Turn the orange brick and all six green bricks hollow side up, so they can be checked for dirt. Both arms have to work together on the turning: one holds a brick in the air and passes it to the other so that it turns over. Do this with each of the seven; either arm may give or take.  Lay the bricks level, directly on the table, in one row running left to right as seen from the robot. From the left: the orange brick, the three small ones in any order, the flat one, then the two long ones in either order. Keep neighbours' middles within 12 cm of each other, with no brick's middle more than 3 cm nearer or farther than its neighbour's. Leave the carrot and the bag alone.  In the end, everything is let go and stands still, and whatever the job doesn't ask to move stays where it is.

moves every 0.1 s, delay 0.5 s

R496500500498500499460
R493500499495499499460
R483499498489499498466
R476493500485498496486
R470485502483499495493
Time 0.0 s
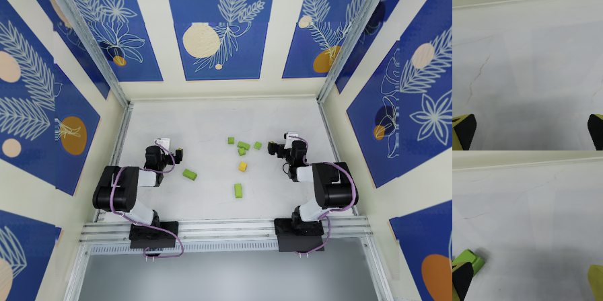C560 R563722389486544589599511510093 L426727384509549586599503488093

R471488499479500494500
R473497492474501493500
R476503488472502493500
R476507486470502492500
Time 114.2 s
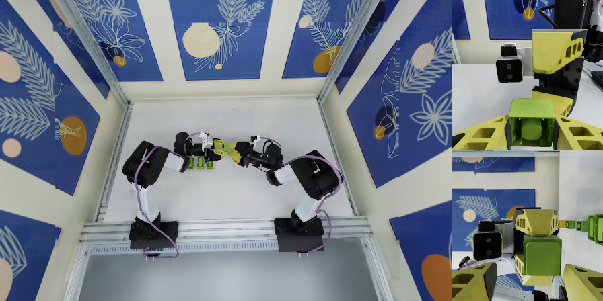C560 R498699364406501535501600499053 L498702365600501501501498400031

R502502490501496500500 L447521479492503534490
R502505492 L444519477492503535490
R502505494 L443518474492503536490
R503505494 L446517471491504535490
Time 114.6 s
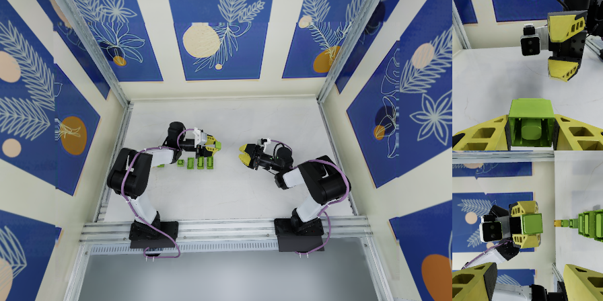C560 R508700362407502537501600497053 L488701369598517505504505400031

R502504495 L450517469489503532490
R501503497 L454515471489503529490
L455513475490501528490
L456511479491501527490
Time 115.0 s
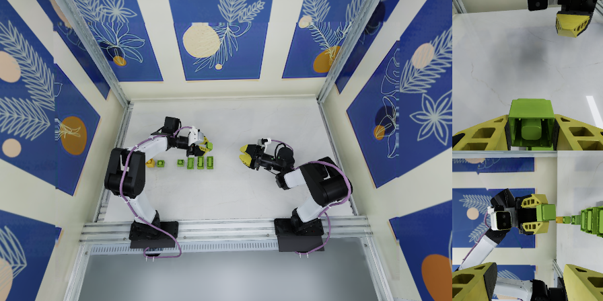C560 R509699360406501535501600498053 L477708372591541506504505400031

R500503501 L456511479491500527490
R500504501 L455511480491499527490
R501504501 L455511480491499527490
R501502500 L455511481491499527490
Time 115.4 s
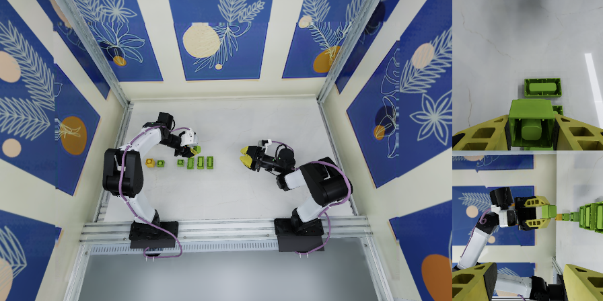C560 R510699359406501533501600498053 L461713371570571505501505400031

R500501500 L456510482491498527490
L459510482491498524490
L465509481491498520490
L470508480490498517490
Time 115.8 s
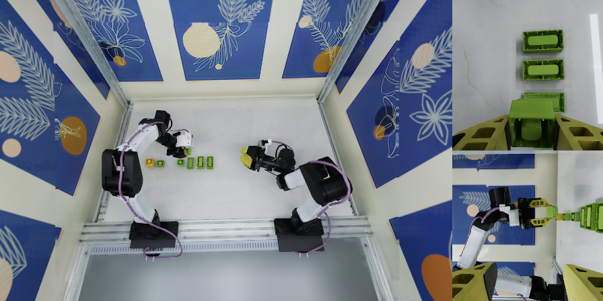C560 R510699359406501533500600499053 L449717371548588505500506400031

L474507480490498514490
L477507480490498512490
L481505480490498510490
L483505480490498509490
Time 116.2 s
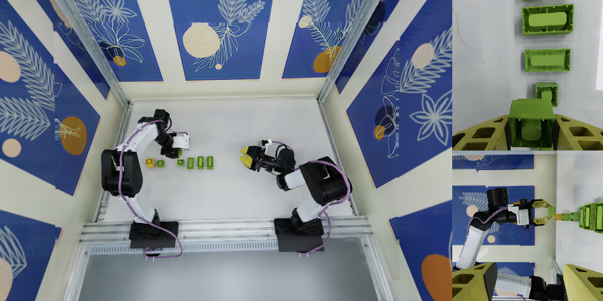C560 R510700359406501533501600498053 L438720372525597506500507400031

L486504480490499507490
L487504480490499506490
L487504480491499506490
L487503480491499506490
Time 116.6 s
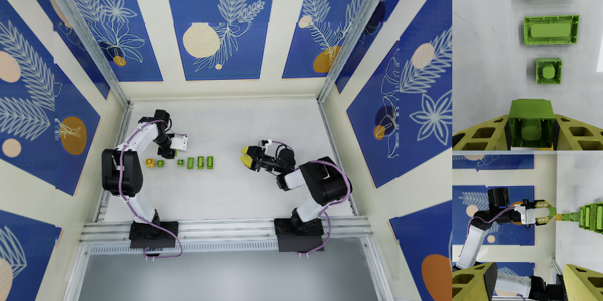C560 R510700359406501533501600499053 L432721372511599507500507400031

L489503480491498505490
L492503479490498503490
L494503479490498502490
L496503479490499501490
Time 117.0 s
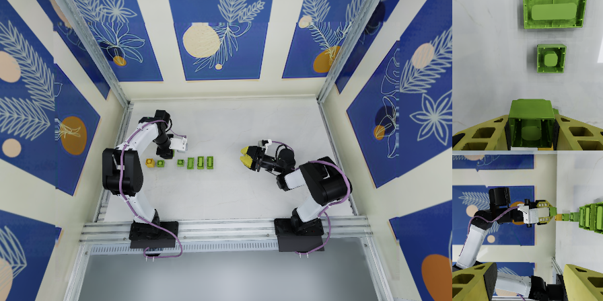C560 R510700359406501533501600499053 L429722372504600507500507400031

L496503479490499501490
L496502479490499500490
L496502480491499500490
L497501483493499500490
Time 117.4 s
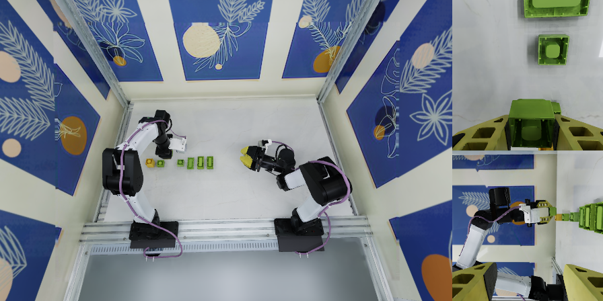C560 R510700359406501533501600499053 L427722372500600507500507400031

L499501487495499500490
L500501491496499500490
L500500494
L501500497
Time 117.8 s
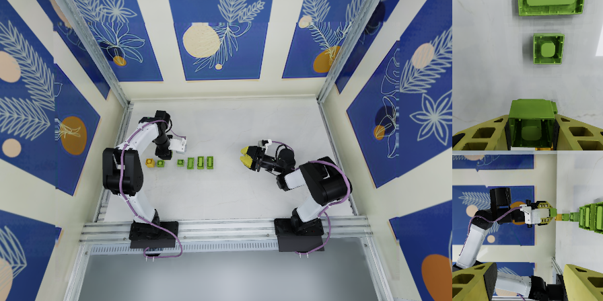C560 R510700359406501533501600499053 L427723371500600504500504400031

hold
hold
hold
hold
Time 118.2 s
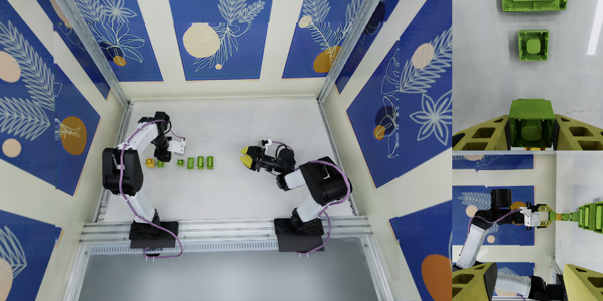C560 R510700359406501533501600498053 L426723367499600499501499400031

L501505501
L501510501
L500522501
L500532501
L500531503
L501527508504500499490
L501522512506500499490
L501521511506500499490
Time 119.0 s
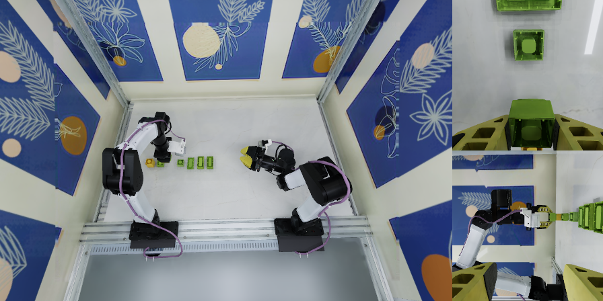C560 R510700359406501533501600498053 L426724366499600497501497400031

L501520510505500499490
L500517509504500499490
L500514509504500499490
L500513508504500499490
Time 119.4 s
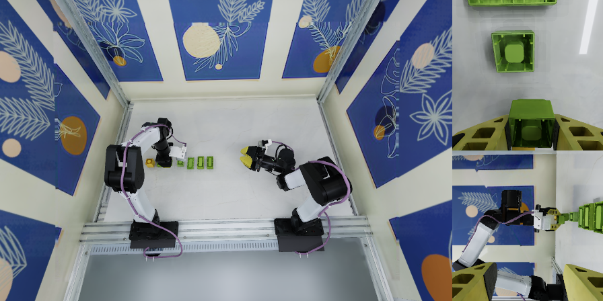C560 R510700359406501533501600498053 L426732364499600494501494400031

L500513506504500499490
L501514506503500499490
L501513506503500499490
L500510506503500499490
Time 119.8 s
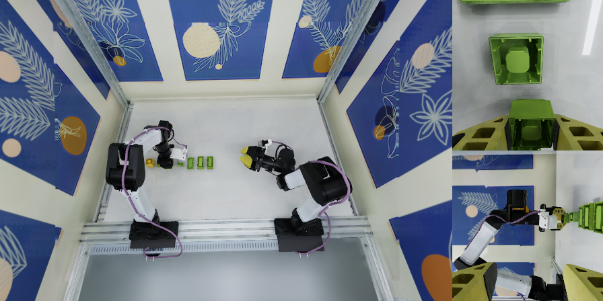C560 R510700359406501533501600498053 L426736365499600495501495400031

L500508506504500499490
L500508506504500499490
L501508506504500499490
L501508505503500499490
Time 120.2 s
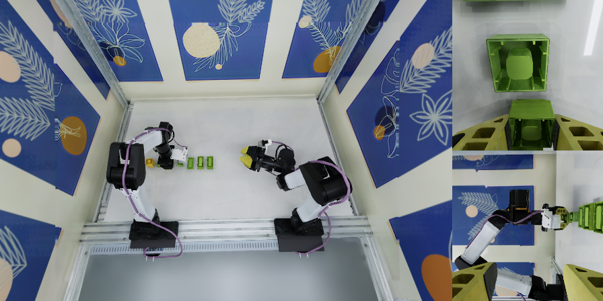C560 R510700359406501533501600498053 L426739365499600495501495400031

L500508506503500499490
L500507505503500499490
L500507504503500499490
L500507504
L500507504
L500507504
L500507504
L500507504
L500507504
L500507504
L500507504
L500507504503500499525
L500507504503500499525
L500507503503500499521
L501502505
L502500505
L502500505
L502499504
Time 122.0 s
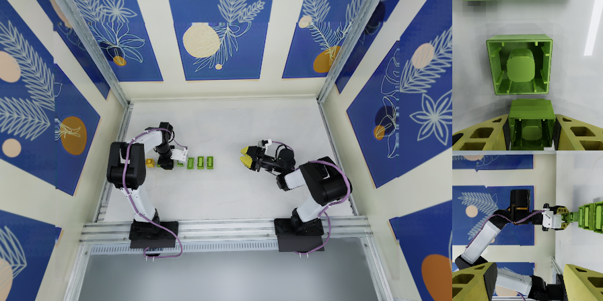C560 R510700359406501533501600498053 L426740365499600496501496400043

L502499503
L502492503
L502484503
L502469503
L502454505
L501442502
L500436494
L499446487496500501500
L499458482494500501500
